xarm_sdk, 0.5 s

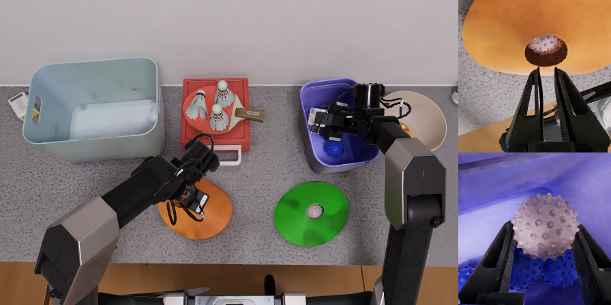R 529 -245 71, 48 43 -77, 88 -17 45, 46. L 288 105 128, 9 -5 -99, -46 -89 0, 16. Camera 121 6 873, 36 0 -93, 0 -100 0
right.set_servo_cartesian([529.3, -245.1, 71.1, 149.6, -27.2, 94.3])
right.set_gripper_position(416)
left.set_servo_cartesian([288.5, 105.1, 128.4, 180.0, -5.8, -27.5])
left.set_gripper_position(142)

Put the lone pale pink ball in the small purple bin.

right.set_servo_cartesian([528.7, -243.8, 69.5, 149.9, -27.0, 94.5])
right.set_gripper_position(589)
left.set_servo_cartesian([287.8, 105.7, 119.2, 180.1, -5.6, -27.5])
left.set_gripper_position(131)
